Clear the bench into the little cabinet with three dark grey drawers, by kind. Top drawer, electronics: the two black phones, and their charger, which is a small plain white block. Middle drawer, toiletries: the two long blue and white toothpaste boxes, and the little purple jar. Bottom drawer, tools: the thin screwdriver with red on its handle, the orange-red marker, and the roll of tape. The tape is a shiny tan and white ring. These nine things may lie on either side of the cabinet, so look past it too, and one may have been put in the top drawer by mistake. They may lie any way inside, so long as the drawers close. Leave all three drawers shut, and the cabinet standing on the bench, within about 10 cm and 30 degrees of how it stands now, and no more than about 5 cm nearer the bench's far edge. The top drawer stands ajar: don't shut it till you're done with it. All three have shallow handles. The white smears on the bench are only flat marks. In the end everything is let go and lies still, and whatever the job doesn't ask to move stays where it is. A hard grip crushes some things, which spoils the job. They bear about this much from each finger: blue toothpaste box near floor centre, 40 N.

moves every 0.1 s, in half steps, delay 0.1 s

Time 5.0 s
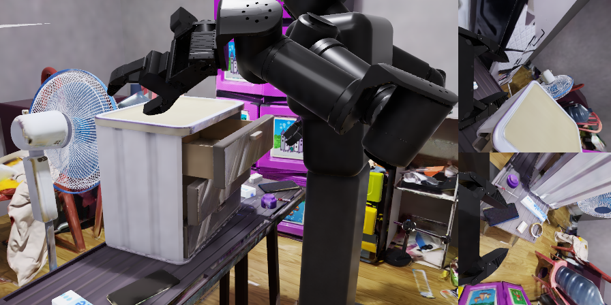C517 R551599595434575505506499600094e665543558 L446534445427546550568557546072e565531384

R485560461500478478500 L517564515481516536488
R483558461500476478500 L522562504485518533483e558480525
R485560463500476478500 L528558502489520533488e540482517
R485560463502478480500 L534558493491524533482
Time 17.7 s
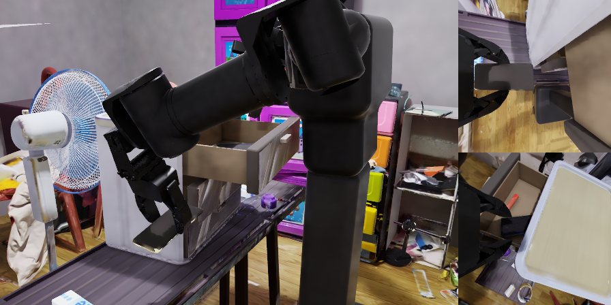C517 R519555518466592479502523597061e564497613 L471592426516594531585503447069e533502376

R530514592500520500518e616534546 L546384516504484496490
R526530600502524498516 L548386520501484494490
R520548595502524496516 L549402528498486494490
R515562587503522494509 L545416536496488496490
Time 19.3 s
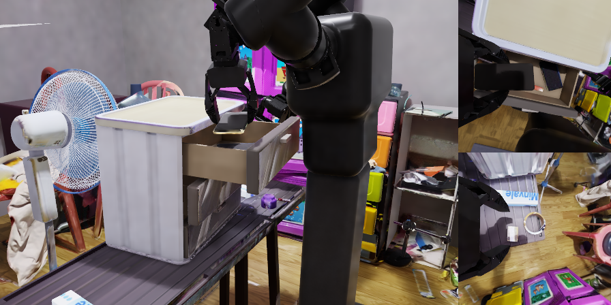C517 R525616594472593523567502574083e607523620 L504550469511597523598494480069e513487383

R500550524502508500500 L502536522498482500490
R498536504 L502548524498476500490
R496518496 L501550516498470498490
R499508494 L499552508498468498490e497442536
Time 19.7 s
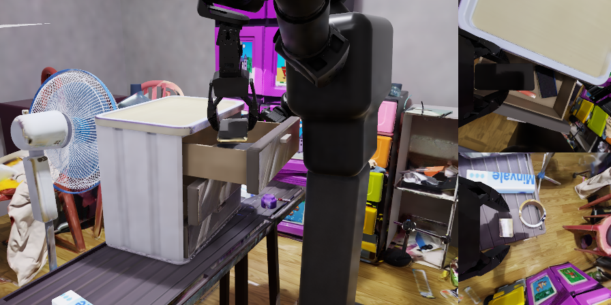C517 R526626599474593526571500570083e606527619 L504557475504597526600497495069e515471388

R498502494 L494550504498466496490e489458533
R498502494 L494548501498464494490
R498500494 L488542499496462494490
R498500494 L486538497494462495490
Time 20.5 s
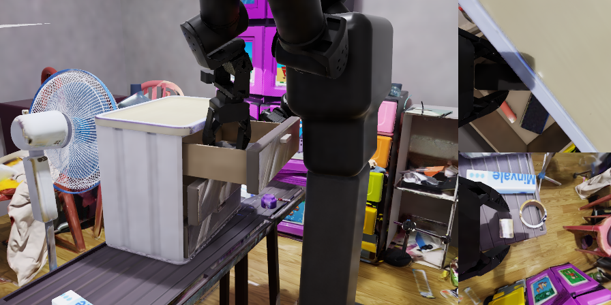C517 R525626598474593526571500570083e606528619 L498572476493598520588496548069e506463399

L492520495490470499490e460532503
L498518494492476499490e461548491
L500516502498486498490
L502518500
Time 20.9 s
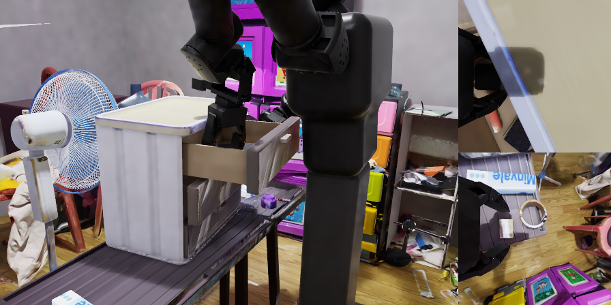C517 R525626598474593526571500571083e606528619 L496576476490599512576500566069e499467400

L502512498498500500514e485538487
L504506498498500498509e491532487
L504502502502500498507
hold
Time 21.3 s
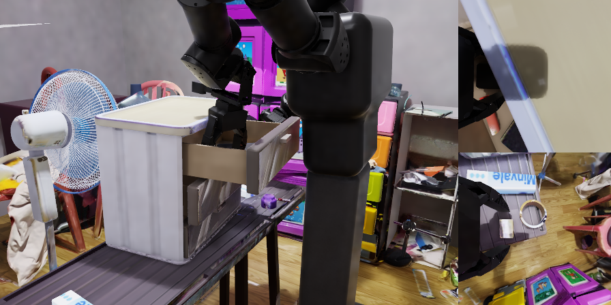C517 R525626598474593526571500571083e606528619 L497577476490599512575500566076e497472399

hold
hold
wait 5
R500512500 L500490498
R500522500500498502500 L500478498
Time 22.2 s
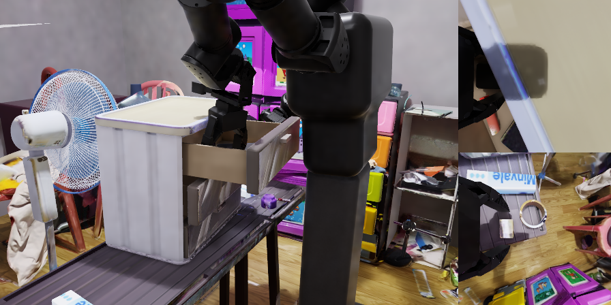C517 R525627598474593526571500571083e606528619 L497577476490599512575500566077e498472398

R502530502502496500500 L501456484496500494460e527498482
R504534502 L504440472491500489460e536492479
R502530500500498500486 L489426463492500495465
R504524502500500500486 L482420451488500499484
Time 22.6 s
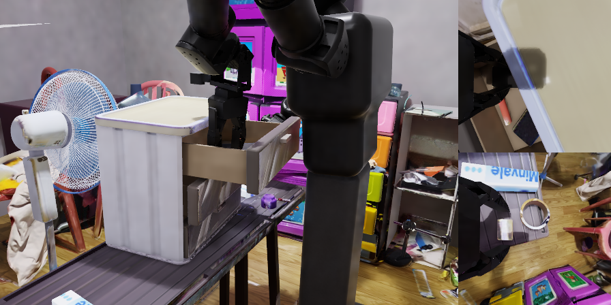C517 R525632597472593526569501572082e605530618 L499568471497600507575497566045e504469395

R502514504500500498460 L473432446487498507494
R502506502500500498464 L465444445489498513500
R500500504502500500474 L465462441489498515500
R500498504502500500482 L461474439488498519500e560474499
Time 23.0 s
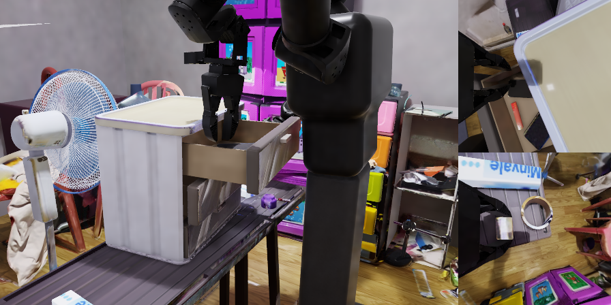C517 R525635598473593525569500572057e604531618 L494556459493600498575507566034e517461394

R500488500500500500482 L470486456491500513500e542478502
R502476496500500500482 L482494471493500509500
R498458482498492500490 L491498487
R495446468496486498490 L498498496
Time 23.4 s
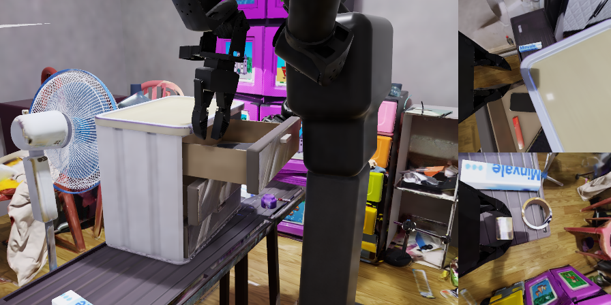C517 R526632596473593525568500573057e605530618 L489554451485598492574517565034e524458394

R494454474496488500490
R495466482498492502490e512494501
R499484494e510502499
R498494498
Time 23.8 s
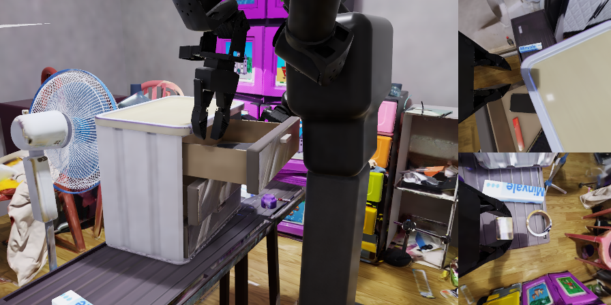C517 R525624592472594521563502578057e607527619 L489554451484598492574517565034e524457394

hold
hold
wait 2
R500490496500498498490 L493504493500500502500
R501482490498496498490 L485510485499500506500
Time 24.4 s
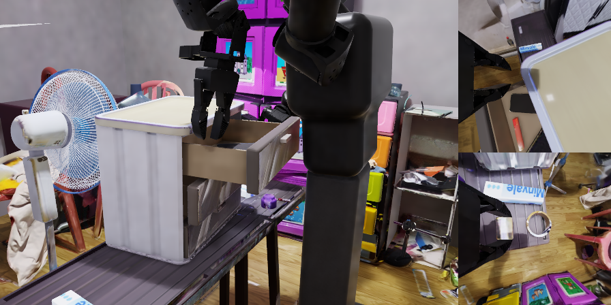C517 R525623591472594520562502578057e607527619 L488553451484598491574518565034e524458394

R496460474496490500490 L472522472495502510500
R497444462496484500490 L461530461493504515500
R495420444494478502490 L454546458496508520500
R496404432492474501490 L448560456498512524500
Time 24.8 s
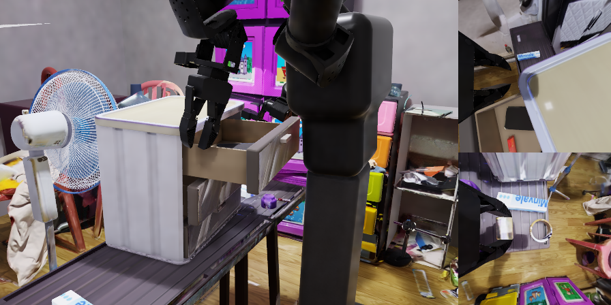C517 R526615584471595515555503583057e608524620 L480558444472595488573529562034e525462391

R496394426490470503490 L459566467502516520500
R494390426492468505490e498480504 L470566478505516518500
R496392426493468507490e492484505 L481558488507518515500
R495392422491468507490 L493552493507518513500
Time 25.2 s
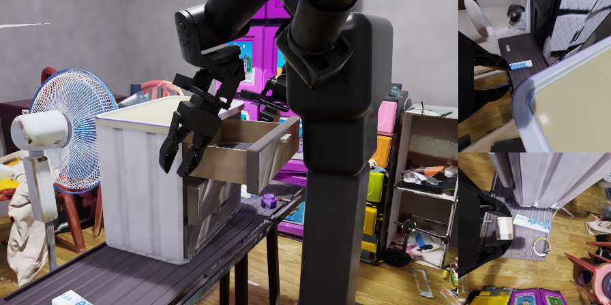C517 R526594569469595502536509593057e607519621 L470570437455589493574542553034e529473383

R498392424493468507490 L497540492507516513500e558542477
R496392424495468508490 L505536494507516509500e565530485
R497394422495468510490 L508528495507518511500
R497394420493466511490 L514528495505518512500
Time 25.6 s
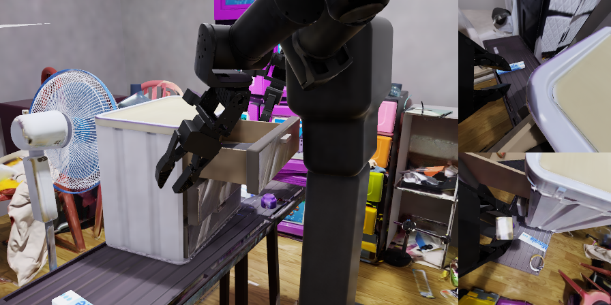C517 R527573552467594489514516598057e601514622 L467577435444583504575549544034e541479380

R496410424495468508490 L524526496505518510500
R492422426495472510490 L528522496505520510500
R487442417497472508490 L535520491503524510500e525444530
R480454407497470506490 L539520487501526512500e508444529
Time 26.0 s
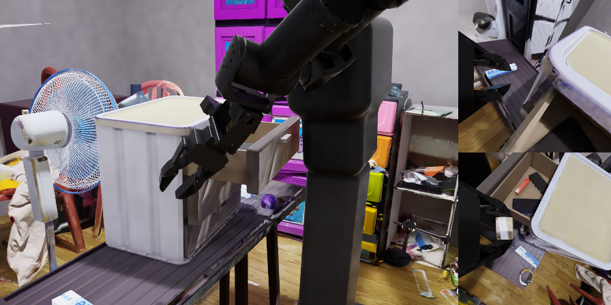C517 R527556536466591477490521597057e587508621 L469579437436575517575557533034e552475382

R472480406500472504490 L551518482501530516500
R468502410504476504490 L555516483502534520500
R471532420510478503490 L562516479502538522500
R472550430516480505490 L563514483504544524500
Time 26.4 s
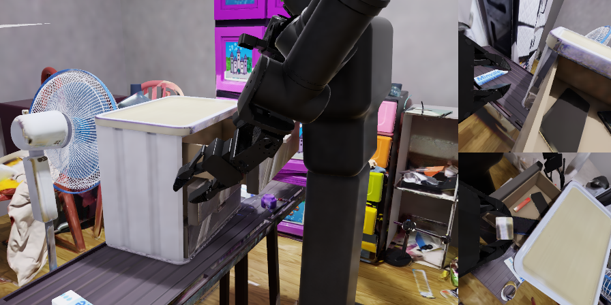C517 R521553517467590472471519594057e564507613 L477579436431562537570569514034e553468386

R471566446520484502490e414484437 L565514481506546526500
R469576460522486504490e429478440 L565512485508548529500
R472564482518490504490 L565512485510550529500
R483550489512494501490 L561512487510550529500
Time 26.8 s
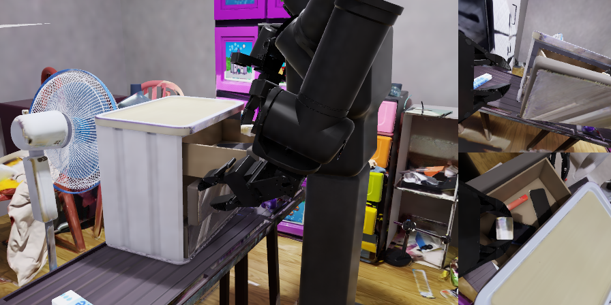C517 R515566507466592481459504591057e548506601 L490580435437544565555584496034e549473383

R490532497508498501490 L559510485512550529500
R498524498e491480491 L559508489514550527500
R500512500500500500514e498472498 L557508489514552527500
R498502504502500500511 L557508489514552527500e473556484
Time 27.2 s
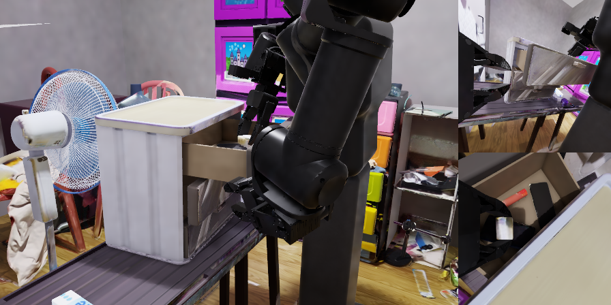C517 R513572505466593484457500590057e544505597 L504580434460524588532594489034e544484378

R500500502500500500509 L553508489516552527500e473554488
L551506492518552527500
L546506494516546523500
Re498482498 L540506495513538517500
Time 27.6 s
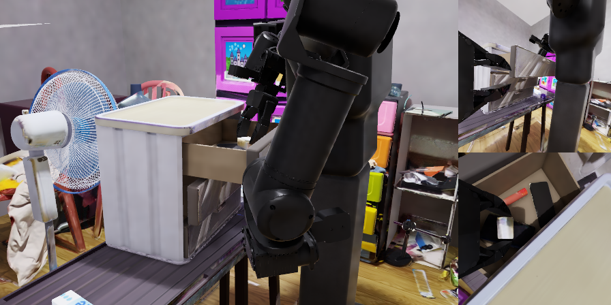C517 R513572506466593484457500590067e544503597 L516580432494507600509599494034e537494376

Re498478498 L528504496509526511500
L516504497507518507500
L508504497502508504500
hold
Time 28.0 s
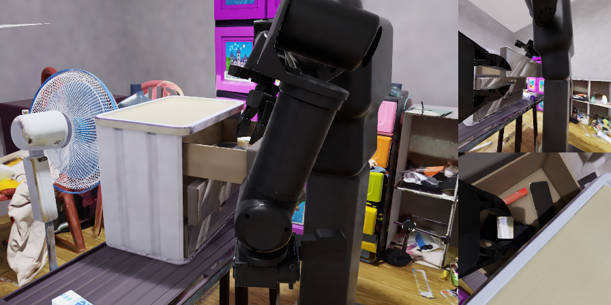C517 R513572506466593484457500590067e544501597 L521581431511500599501600500034e533498376

hold
hold
hold
hold
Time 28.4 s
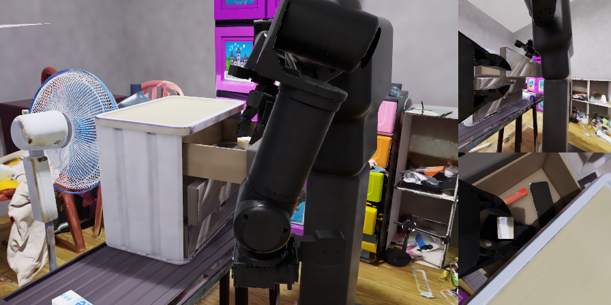C517 R513572506466593484457500590067e544501597 L521581431511500599500600500034e532499376

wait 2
R500492500
R500484500
R498470498
R498460496
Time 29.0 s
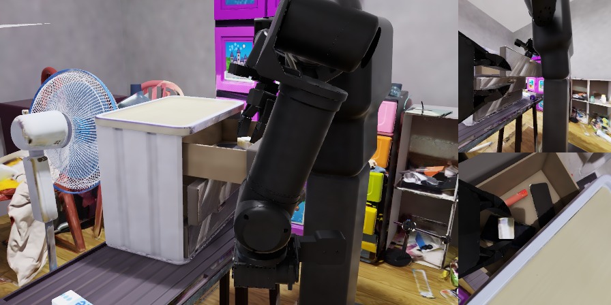C517 R513570506467593484457501590067e544499597 L521581431511500599500600500034e532499376

R496464482494490499464
R497474470488478497464
R497480460484470495472
R496480452479464494489
